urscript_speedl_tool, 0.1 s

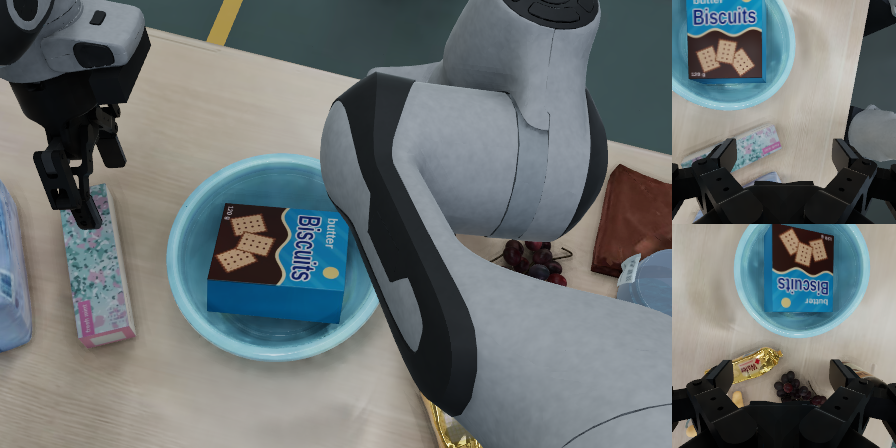R 77 760 356, -18 98 -2, 9 3 100, 85. L -230 761 382, 14 91 -38, -7 -38 -92, 85. Camera 1037, 0 91 41, 100 0 0

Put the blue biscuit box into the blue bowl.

halt
